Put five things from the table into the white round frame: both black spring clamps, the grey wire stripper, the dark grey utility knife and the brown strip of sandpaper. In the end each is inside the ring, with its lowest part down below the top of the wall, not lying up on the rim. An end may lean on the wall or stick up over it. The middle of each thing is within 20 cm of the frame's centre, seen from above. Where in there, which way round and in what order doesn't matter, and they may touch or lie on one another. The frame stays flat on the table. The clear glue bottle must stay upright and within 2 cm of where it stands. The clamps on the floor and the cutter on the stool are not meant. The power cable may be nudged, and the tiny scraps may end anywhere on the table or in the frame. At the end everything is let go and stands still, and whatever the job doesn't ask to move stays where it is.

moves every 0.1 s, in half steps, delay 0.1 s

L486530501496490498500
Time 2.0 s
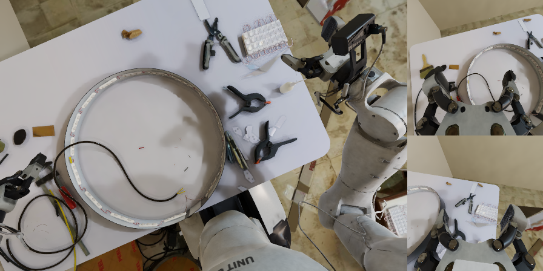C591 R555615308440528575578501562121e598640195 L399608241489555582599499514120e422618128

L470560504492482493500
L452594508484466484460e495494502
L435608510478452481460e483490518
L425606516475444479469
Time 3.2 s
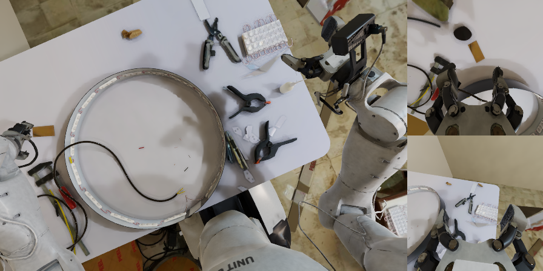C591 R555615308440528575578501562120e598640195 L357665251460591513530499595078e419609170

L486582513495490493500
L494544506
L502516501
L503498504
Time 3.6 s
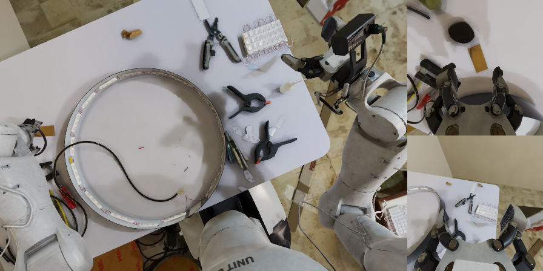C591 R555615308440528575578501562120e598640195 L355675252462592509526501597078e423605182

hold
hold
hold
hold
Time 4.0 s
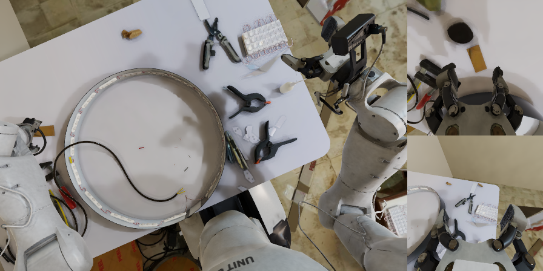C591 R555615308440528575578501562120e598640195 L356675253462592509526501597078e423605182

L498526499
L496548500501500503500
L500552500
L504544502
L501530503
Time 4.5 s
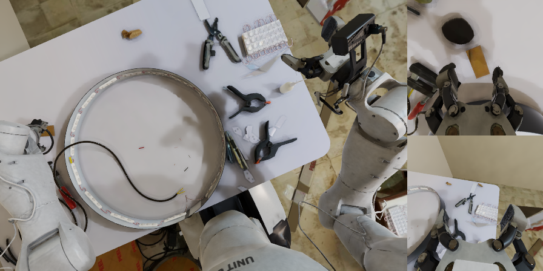C591 R555615308440528575578501562120e598640195 L355684253460591510526501597078e425603185

L502520501
L501508503
Le501488510
hold
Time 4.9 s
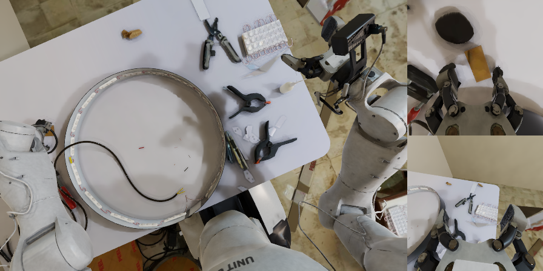C591 R555615308440528575578501562120e598640195 L355687253461591509526501597078e426600189

hold
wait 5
L500500500500500500495
L500500500500500500495
L500500500500500500490
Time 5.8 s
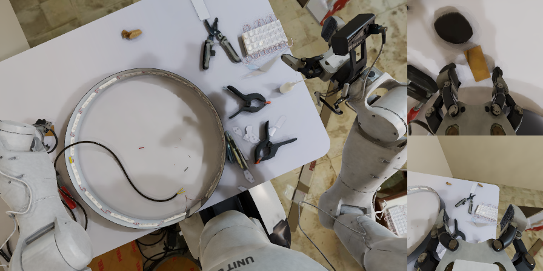C591 R555615308440528575578501562120e598640195 L355687253461591510526501597074e426600189

L500500500500500500490
L501500498500500500490
L501502498500500500490
L499502497498500499490e500494504
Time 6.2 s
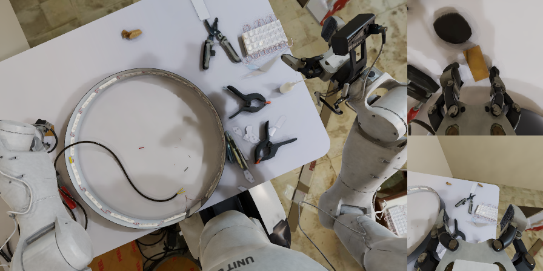C591 R555615308440528575578501562120e598640195 L355687253461591510526501597061e426600189

L499502497498500499490e500492504
L502502496498498499490e501502498
L502502496500500500490
L503504499500500500490e500508496
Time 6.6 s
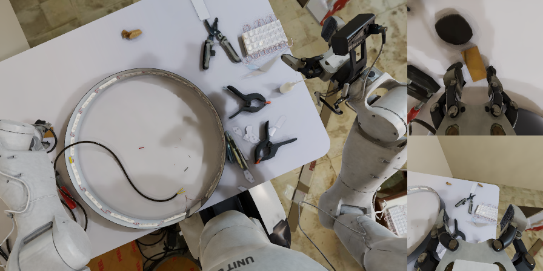C591 R555615308440528575578501562120e598640195 L355687253461591510526501597048e426599190

L499504497500500500490e500498500
L502504496498500499490
L502504496498500499490
L504504497499500497490
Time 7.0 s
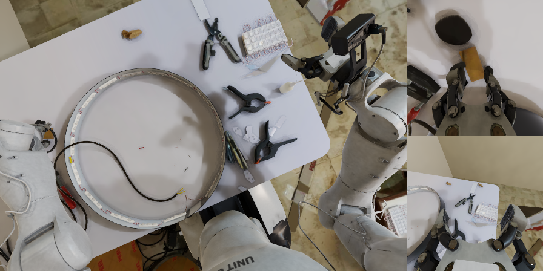C591 R555615308440528575578501562120e598640195 L354686253460591510526501597039e426599189

L504504497499500497490
L504504497500500500495
L505504496500500500490e501510494
L505506496498500499492
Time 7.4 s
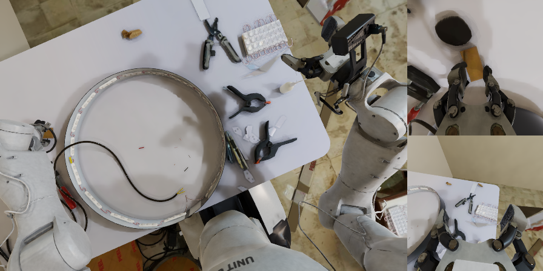C591 R555615308440528575578501562121e598640195 L354686254460591510526501596032e426599189

L505506496499498497494e501492507
L505506496
L504506497
L504506497
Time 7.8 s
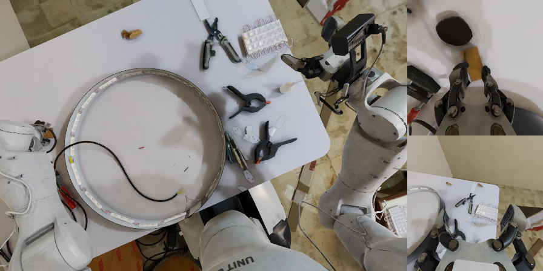C591 R555615308440528575578501562120e598640195 L354686253460591510526500597028e426600189

L506506497
L506506497
L505506496
L505506496
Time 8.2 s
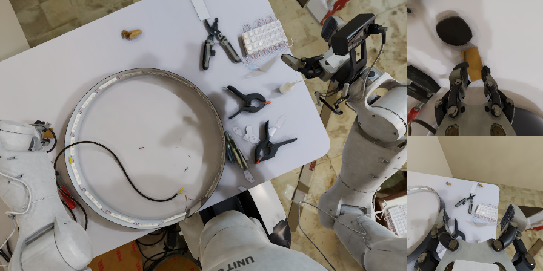C591 R555615308440528575578501562120e598640195 L354686253460591510525500597027e426601188

L505506496
L505506496
L505506496
L505506496
L505506496
L505506496
L505506496
L505506496
L505506496
L505506496
L496494503501510503500
L488482509503522506500
L476482514506538515482
L466482520509550521482
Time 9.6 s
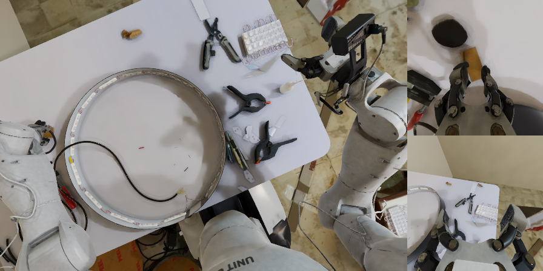C591 R555615308440528575578501562120e598640195 L354685255460590516537499593023e425604185

L467496519509544521489
L465500518507532517500
L478500511502516508500
L487494502
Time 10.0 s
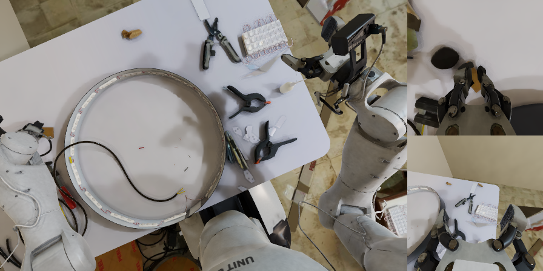C591 R555615308440528575578501562120e598640195 L349685259457584533561500579008e423608179

L493492501
L493492501
L493492501
L495492502
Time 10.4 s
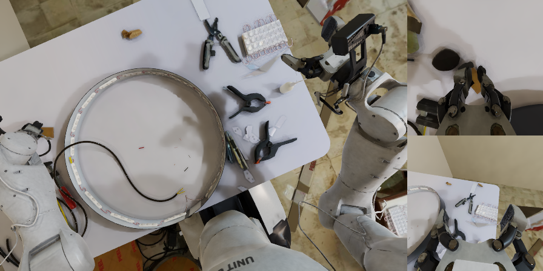C591 R555615308440528575578501562120e598640195 L348685259456584533561501579008e423607179

L496494503
L496494503
L497496501
hold
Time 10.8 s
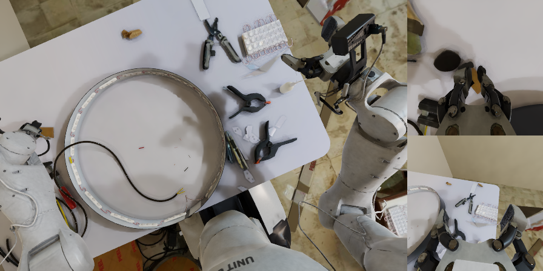C591 R555615308440528575578501562120e598640195 L348684259456583533561501579008e423607180

hold
hold
L500508500
L500514500
L504514502
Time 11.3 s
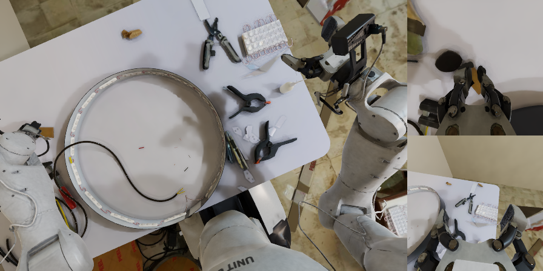C591 R555615308440528575578501562120e598640195 L347685259456583533561501579008e422606180

L504510505
L513510498497500496500
L521510491495500493500
L528510481492502489500
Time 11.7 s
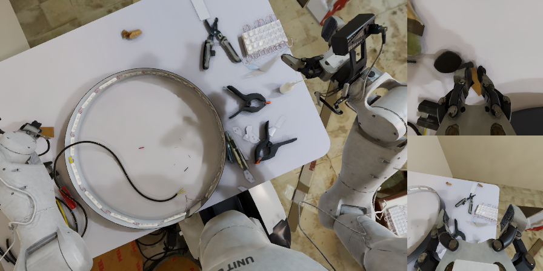C591 R555615308440528575578501562120e598640195 L348685259457584532561501579008e423606180

L532512474491500488500
L533512472489500487500
L536512472490500485500
L537510470490500485500
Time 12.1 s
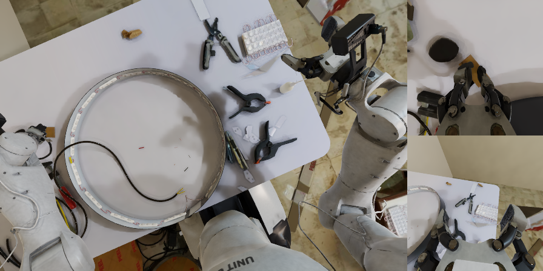C591 R555615308440528575578501562120e598640195 L354686255464589527562501579008e422608177

L535510469488500484500
L534510471488500484500
L536508472488500484500
L524508481493500492500
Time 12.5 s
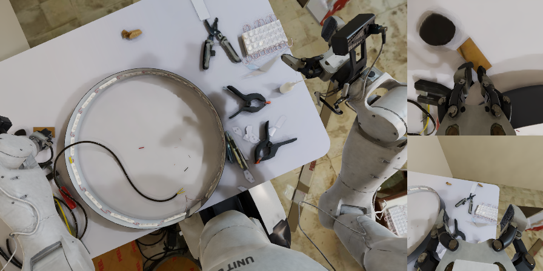C591 R555615308440528575578501562120e598640195 L360686249474594520562501579008e422610174

L509508491
L505508496
L505508496
L505508496
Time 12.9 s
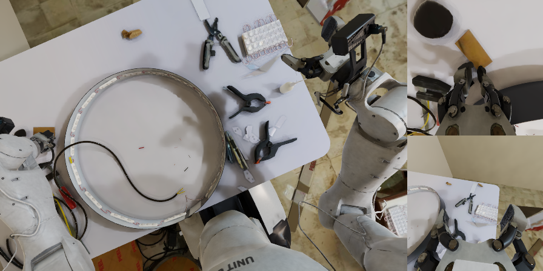C591 R555615308440528575578501562120e598640195 L361686249474595519562501579008e422610174

L505508496
L505506496
L505506496
L505506496
L505506496
L504506497
L504506497
L505506496
L505506496
L504506497
L502506496
L491486504502486508500
L478466511506472519500
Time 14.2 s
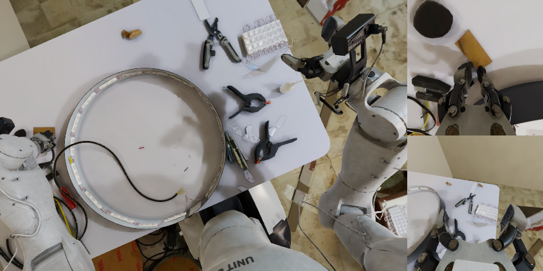C591 R555615308440528575578501562120e598640195 L360686248472594518558502582008e423611174

L469466524514454533540
L466472534520440543540
L471498532517446536535
L471510532512456529516
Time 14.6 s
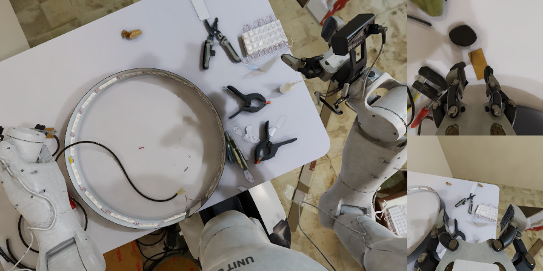C591 R555615308440528575578501562120e598640195 L352682252442581510523504597049e428612178

L484504521507476513506
L504498514504494500500
L497494505
L495494504
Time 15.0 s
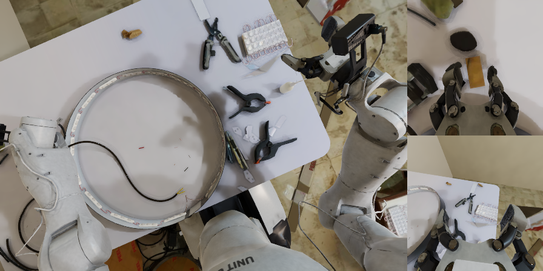C591 R555615308440528575578501562120e598640195 L351684254437577506513503599055e432609187

L495492504
L497492505
L497492505
L496496503
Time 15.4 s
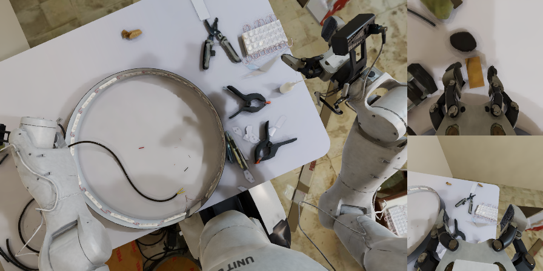C591 R555615308440528575578501562120e598640195 L350683254437577507513502599055e432609187

L497496501
hold
hold
hold
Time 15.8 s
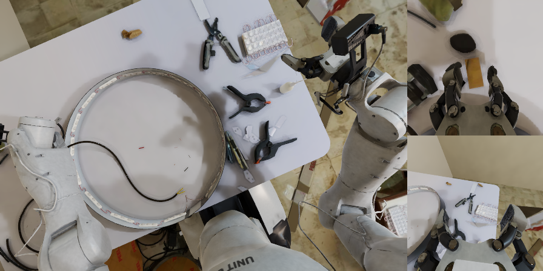C591 R555615308440528575578501562120e598640195 L350683255436577507513501599055e432609187

hold
L500510496498500499500
L499516493498498499500
L499516497
L504510505
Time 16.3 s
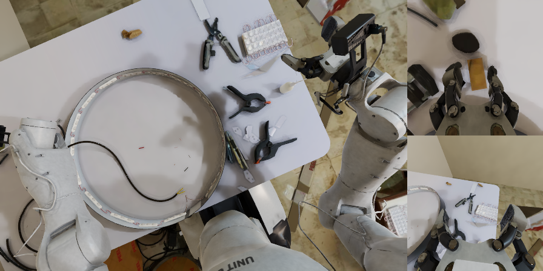C591 R555615308440528575578501562120e598640195 L349685253436577505512503599055e431607188

L509508500499502488500
L515510494496502478500
L515510485495502475500
L517510482495502477500
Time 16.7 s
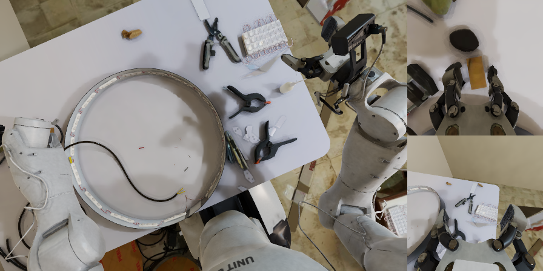C591 R555615308440528575578501562120e598640195 L351686252446584505513503599055e429604189

L514508478496504478500
L516508479496504478500
L512508477495504479500
L516506479494504481500
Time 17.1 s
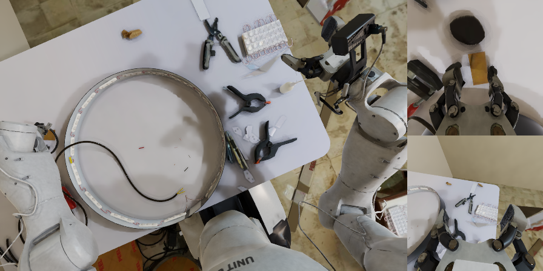C591 R555615308440528575578501562120e598640195 L354687249459591505517503599056e426603187

L515506476494502481500
L515506476496502482500
L518506476495502484500
L517506477497504485500
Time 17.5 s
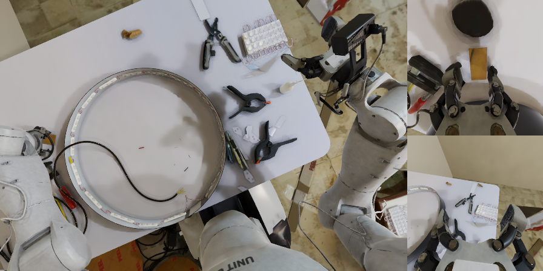C591 R555615308440528575578501562120e598640195 L357687245471596502519503598056e424601186

L510506485498504492500
L504506493
L502506496e503498506
L502506496
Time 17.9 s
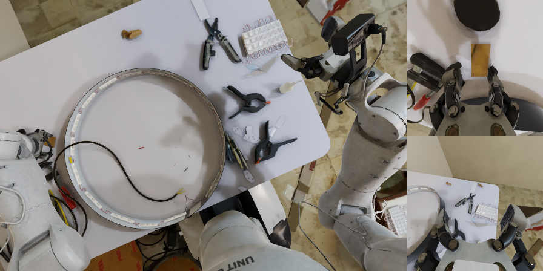C591 R555615308440528575578501562121e598640195 L357687243473596502521504598056e423602185

L507506499
L509506500
L507506499
L507506499
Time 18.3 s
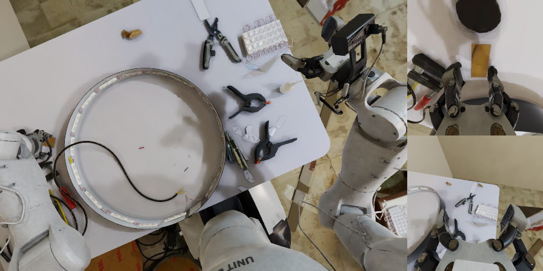C591 R555615308440528575578501562121e598640195 L357687243473596502520504598056e423602185

L507506499
L507506499
L505504498
L505504498
L505504498
L505504498
L505504498
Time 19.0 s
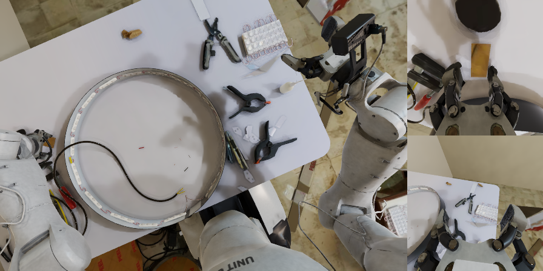C591 R555615308440528575578501562121e598640195 L357687243473596502520503598056e423602185

L503504499e501494507
L503504499e501492507
L504504497
L504504497
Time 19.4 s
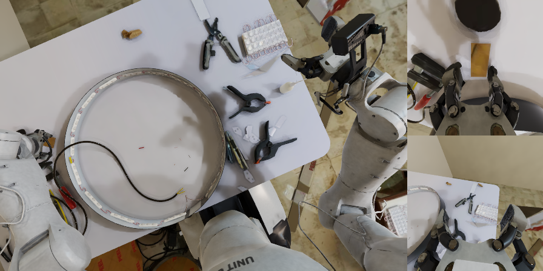C591 R555615308440528575578501562121e598640195 L357687243474596502520503598056e423602185

L503504499e500494504
L504504497e499492506
L504504497
L502504496e500494504
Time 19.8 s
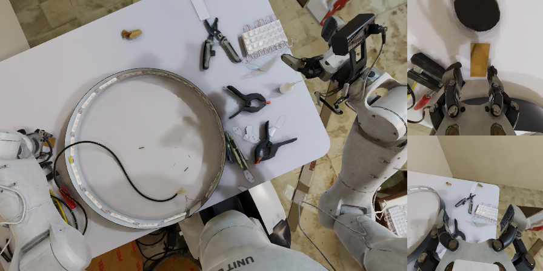C591 R555615308440528575578501562121e598640195 L358687244473596502521503598055e423602185

L502504496e500494504
L502504496
L502504496
L502504496
